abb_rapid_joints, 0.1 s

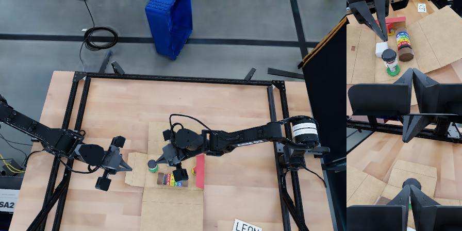R joints 3 110 65 12 -14 -9, -49 61 115, -26 81 -53, 95 30 -1, 0. L joints -20 55 27 -8 -7 -5, -85 166 132, -16 -78 -60, -98 20 1, 0. Camera -224 7 992, 38 1 -92, 5 -100 1
T_ROB_R: MoveAbsJ [2.8,109.6,65.0,11.9,-14.4,-8.8], vmax, fine, tool0;
T_ROB_R: g_MoveTo 0.0;
T_ROB_L: MoveAbsJ [-19.7,55.0,26.9,-8.2,-6.7,-5.1], vmax, fine, tool0;
T_ROB_L: g_MoveTo 0.0;

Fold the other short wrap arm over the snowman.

T_ROB_R: MoveAbsJ [2.8,109.7,65.0,12.0,-14.4,-9.0], vmax, fine, tool0;
T_ROB_L: MoveAbsJ [-27.2,46.7,23.5,-14.9,-13.6,-10.9], vmax, fine, tool0;
